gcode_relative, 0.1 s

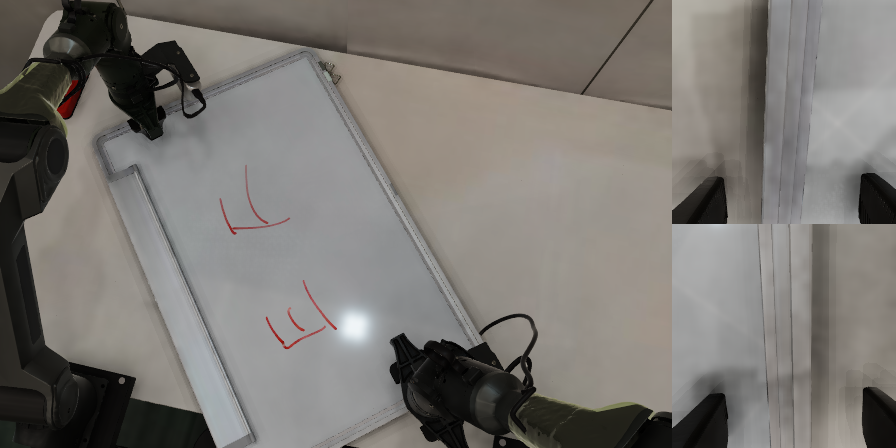R 106 -156 22, 0 0 -100, -77 -64 0, 55. L 445 347 21, -3 -1 -100, -72 -69 3, 57. Camera 6 -56 923, 34 7 -94, 21 -98 0

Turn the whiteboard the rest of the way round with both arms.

T1 G91 G1 X-0.2 Y-0.4 Z0.2 A0.0 B0.0 C0.0 S52.1
T2 G91 G1 X0.0 Y0.3 Z0.0 A0.0 B0.0 C0.0 S52.5
